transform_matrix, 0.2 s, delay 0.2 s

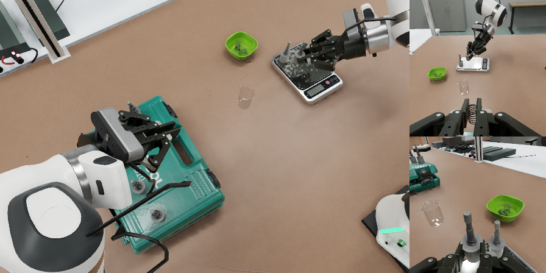R 509 -561 94, 54 69 -47, 78 -62 -1, 26. L 410 -80 280, 6 -89 -44, -100 -7 -1, 14. Camera 152 15 810, 36 -24 -90, -53 -85 1
right matrix: 0.299 0.784 0.544 0.509 0.366 -0.620 0.694 -0.561 0.881 -0.009 -0.472 0.094; gripper: 0.026
left matrix: 0.020 -0.998 0.064 0.410 -0.444 -0.066 -0.893 -0.080 0.896 -0.011 -0.445 0.280; gripper: 0.014

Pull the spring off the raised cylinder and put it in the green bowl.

right matrix: 0.295 0.785 0.544 0.511 0.369 -0.619 0.693 -0.562 0.882 -0.004 -0.472 0.055; gripper: 0.000
left matrix: 0.020 -0.998 0.054 0.420 -0.451 -0.058 -0.891 -0.129 0.893 -0.007 -0.451 0.268; gripper: 0.000
